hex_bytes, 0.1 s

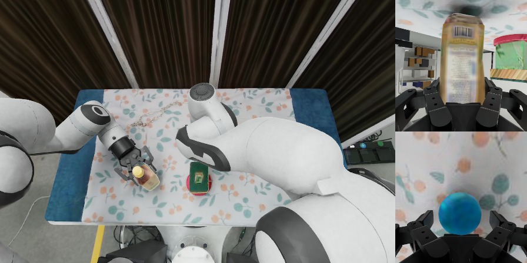R 3 824 318, 1 100 -3, 100 -1 0, 85. L -203 755 144, 64 25 -73, 75 4 67, 57. Camera 864, -2 92 39, 100 3 0

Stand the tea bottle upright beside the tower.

8008008008017F6801000800800800800800800CC0
